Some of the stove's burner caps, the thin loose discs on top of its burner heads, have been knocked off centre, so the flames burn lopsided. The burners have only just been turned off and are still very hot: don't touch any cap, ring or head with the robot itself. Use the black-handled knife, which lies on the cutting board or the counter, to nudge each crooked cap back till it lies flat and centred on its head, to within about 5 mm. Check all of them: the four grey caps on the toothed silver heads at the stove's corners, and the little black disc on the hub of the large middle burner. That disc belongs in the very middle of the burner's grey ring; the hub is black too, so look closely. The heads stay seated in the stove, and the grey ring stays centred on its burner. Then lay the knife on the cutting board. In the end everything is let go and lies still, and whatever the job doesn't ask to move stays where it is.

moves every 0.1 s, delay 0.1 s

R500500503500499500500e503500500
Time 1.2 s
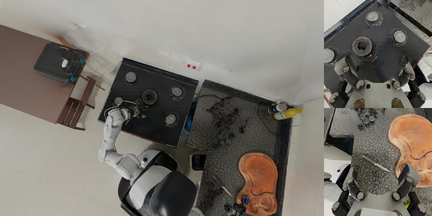C577 R627809162523558578596500472121e550810088 L470804321570560539548502412121e402809235

R499499511499496500500e510498499
R498499522498492500500e521496498
R496500532497487499500e532493499
R494501540496484499500e540489500
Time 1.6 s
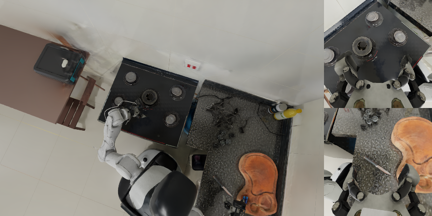C577 R626809170515560578598499482121e557808088 L470804321570560539548502412121e402809235

R490502545494482499500e547484501
R486506545492480499500e552479504
R484510543489479498500e554473507
R483515538486480497500e555466510
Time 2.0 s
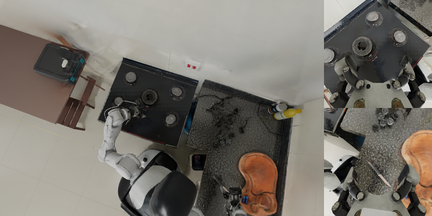C577 R621812188495569572600497510121e576800090 L470804321570560539548502412121e402809235

R482519531483481496500e553460513
R484523521480482495500e550455516
R489525510478484494500e545450519
R496526500478486493500e538447521
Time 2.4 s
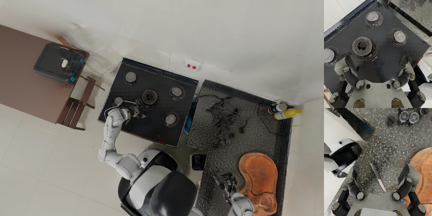C577 R614820197484586548594497535121e595783095 L470804321570560539548502412121e402809235

R504526491477489492500e530446522
R510523482477492491500e523447522
R515520476478495491500e516451521
R518515474480497491500e510453520
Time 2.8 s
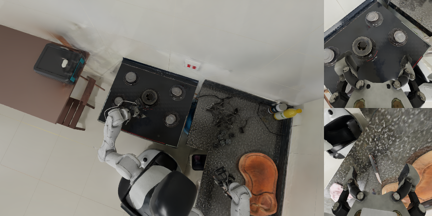C577 R616829192489597521589500546121e606765103 L470804321570560539548502412121e402809235

R523507474483498491500e505458517
R520503477487499492500e502467514
R516501481490500494500e500476510
R510499488494500496500e500486506
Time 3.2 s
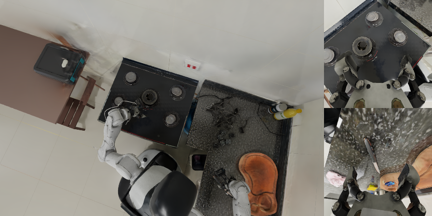C577 R625832182501600498587500549121e608749109 L470804321570560539548502412121e402809235

R505499495497500498500e500494503
R502500499
hold
hold
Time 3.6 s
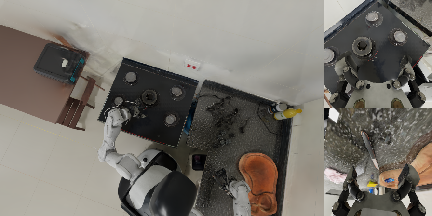C577 R626832180502600495587500549121e608747110 L470804321570560539548502412121e402809235

hold
hold
R499504497500497500479
R497508493500495500479
R494511491500494500486
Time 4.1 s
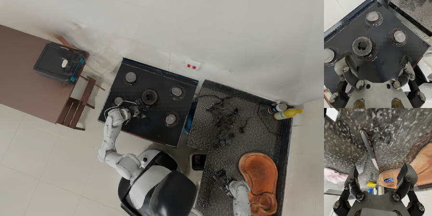C577 R626833180503600495586500551109e608747110 L470804321570560539548502412121e402809235

R495509494500496500500e497490499
R494509494500496501479e497483502
R498508489498495499479
R495511490498494500486
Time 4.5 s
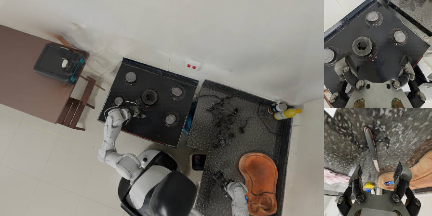C577 R624837177504600495583500556088e607747108 L470804321570560539548502412121e402809235

R495509493499495500500
R495510495500496500479
R496512496500497500479e500499500
R496513496500497501486e501497502
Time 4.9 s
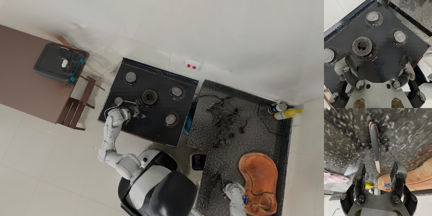C577 R623842174505600495578499562062e607749106 L470804321570560539548502412121e402809235

R498513496499498500488
R498514498499500501491
R498513500500500501494
R499510500
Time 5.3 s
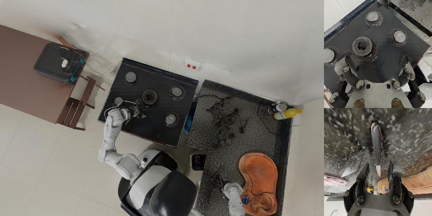C577 R623847173505600494577500563051e607750107 L470804321570560539548502412121e402809235

R498506500
R499502500
R499501500500500500460
R499500500500500500460
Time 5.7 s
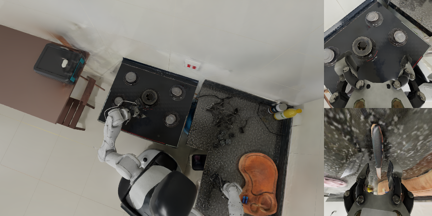C577 R622848173505600494577500563039e608751107 L470804321570560539548502412121e402809235

R499500500500500500462
R499500500500500500480
R500500500500500500484
R500500500500500501484
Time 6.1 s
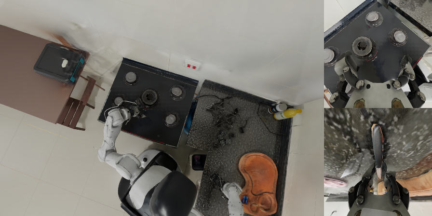C577 R622848173505600494577500563018e607751107 L470804321570560539548502412121e402809235

R500500500500500501484
R500495500
R499490500
R500486501e497484502
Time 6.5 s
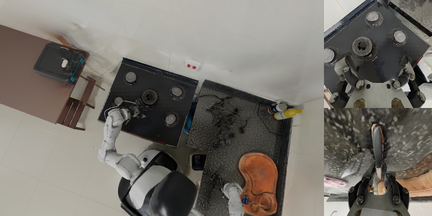C577 R622846173504600494578501563018e607750107 L470804321570560539548502412121e402809235

R500484503e498482504
R501484503
R501485503
R500485503
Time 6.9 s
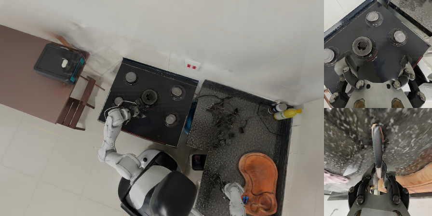C577 R622841174504600494578501563017e606745108 L470804321570560539548502412121e402809235

R500490502
R500489503
R500487503
R501484504
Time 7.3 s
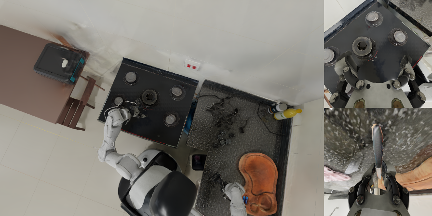C577 R621836175504600494578501563017e605742109 L470804321570560539548502412121e402809235

R500484504e496484504
R500484504e495483504
R500488503
R500494502
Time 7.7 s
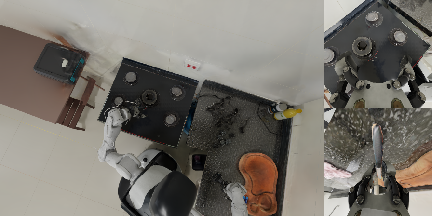C577 R621831177504600494578501563017e604737110 L470804321570560539548502412121e402809235

R500498501
hold
hold
R500499501e499498500
R499498505502500500490e499496501
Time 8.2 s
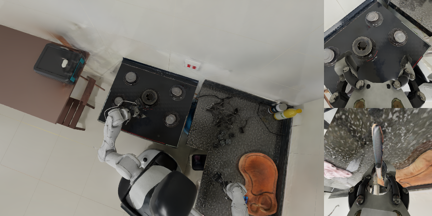C577 R621830177504600494577500563017e604736110 L470804321570560539548502412121e402809235

R498497511504500501490e499494503
R499496517506500502490e499492505
R499495522508499503490e499489508
R497494526509498503490e498487510
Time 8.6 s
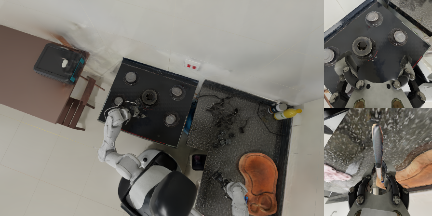C577 R619829184501600503577497564017e603733112 L470804321570560539548502412121e402809235

R495492530510498504490e498486512
R494489535512497504490e498485514
R493487538513497505490e497484516
R489484540513496506490e497483518
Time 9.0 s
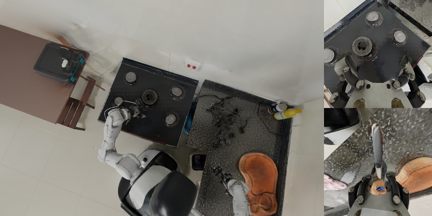C577 R616824199492597521575492566017e602727118 L470804321570560539548502412121e402809235

R487482541513495506490e497484520
R483480542513493506490e496484521
R480479542514492507490e496485522
R476477541514492508490e496486523
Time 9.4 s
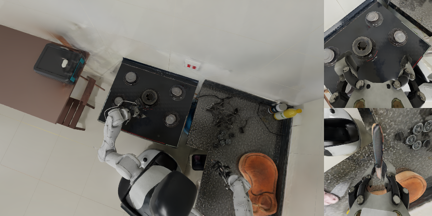C577 R608816217479589540570485570017e601721125 L470804321570560539548502412121e402809235

R474476539512492508490e496487523
R472476537512491508490e496488524
R470476534512490509490e495489524
R470476529510491509490e495491523
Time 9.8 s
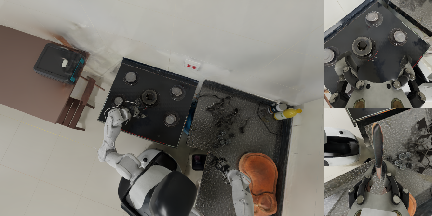C577 R595805232462576552563480575017e599716134 L470804321570560539548502412121e402809235

R470477526509491509490e495492521
R471479522508491508490e495494520
R474482517507492507490e496495518
R476484513506493507490e496496515
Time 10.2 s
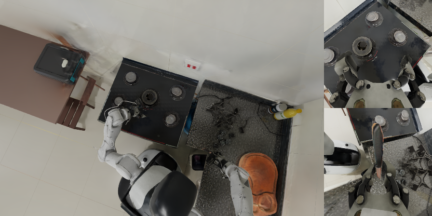C577 R583796242446564555556478580017e597713142 L470804321570560539548502412121e402809235

R481487510505494506490e497497513
R487491508503496504490e498498510
R493495505501498502490e499499506
R497498502e500500502
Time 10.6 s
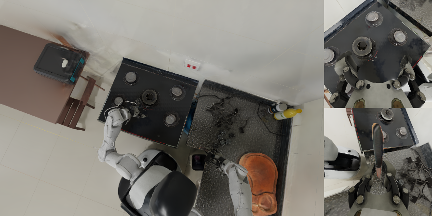C577 R577791245439557554552478582017e596712146 L470804321570560539548502412121e402808235

hold
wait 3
L501498500e499499501
L506492501502502500500e497495505
L512483502504505499500e494489511
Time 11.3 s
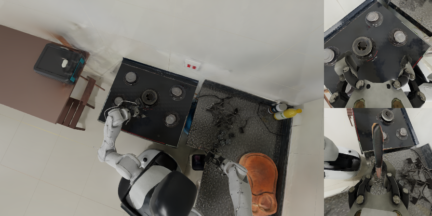C577 R577791245439557554552478582017e596712146 L471803321570560539547503412121e401807236

L519475502506507499500e491483517
L524469502507508499500e489477521
L531463499508510499500e489471526
L536460495509512500500e489465529
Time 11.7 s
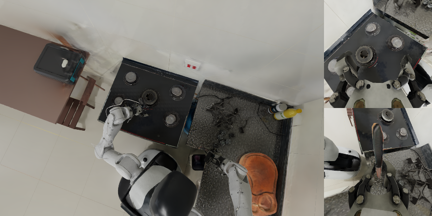C577 R577791245439557554552478582017e596712146 L479792322575555537538509408121e398800243

L541457491509514500500e490459531
L545456485509515500500e493454532
L549458479509516500500e497449531
L552461472508517500500e501444530
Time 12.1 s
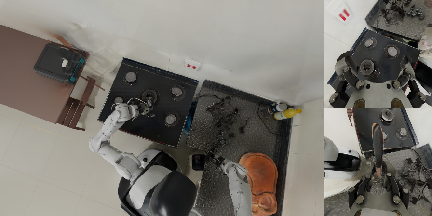C577 R577791245439557554552478582017e596712146 L500772315583549526516523404121e395780256

L554465466506517501500e506439529
L554471461505517502500e512436526
L553477456505517503500e517435522
L551484453503517504500e523436518
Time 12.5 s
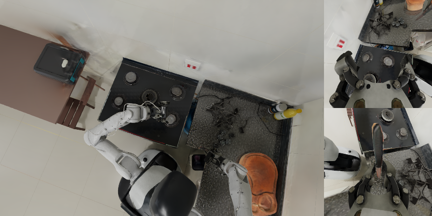C577 R577791245439557554552478582017e596712146 L519759301587548510495529405121e397759265

L550490450502516504500e528436513
L545495451502514504500e531438507
L542500450501514504500e535442502
L538506451500512505500e538446498
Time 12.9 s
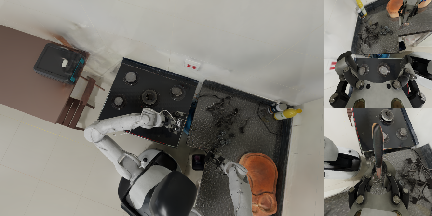C577 R577791245439557554552478582017e596712146 L542755278585551489470530410121e411731270

L534510454500511506500e540451494
L530513457500509506500e540457491
L526515462499508505500e538463489
L522517466499507504500e536469488
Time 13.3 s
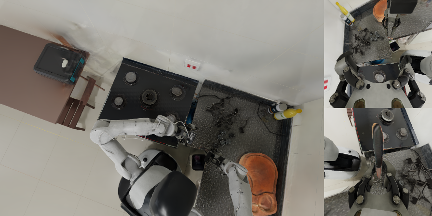C577 R577791245439557554552478582017e596712146 L554758261580556478457527414121e424714268

L518516471500505504500e532475487
L514515476500504504500e528480488
L511512481500503503500e523485490
L508509487e517490492
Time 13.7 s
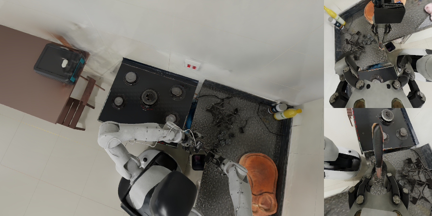C577 R577791245439557554552478582017e596712146 L561765249574560471449523417121e437704263

L505505493500501501500e510494495
L501503497e504497498
hold
hold
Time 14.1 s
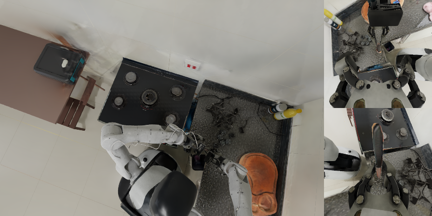C577 R577791245439557554552478582017e596712146 L562766247574561470448523418121e441702262

hold
hold
L505507499500500500481
L509513498500500500481
L510518497500500501469
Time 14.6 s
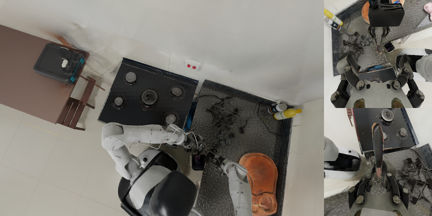C577 R577791245439557554552478582017e596712146 L564769247574561470448523418104e443702262

L510518497500500501478
L511518497500500500468
L510516498500500500478
L506511498500501500488
